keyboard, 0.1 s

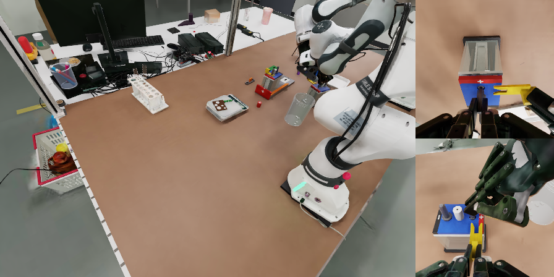R 613 534 979, 27 73 -63, -91 -3 -42, 8. L 650 526 911, 52 82 25, -43 0 90, 11. Camera 672, 6 75 66, 100 -8 0

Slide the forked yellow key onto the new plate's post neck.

R> x8 L> x10
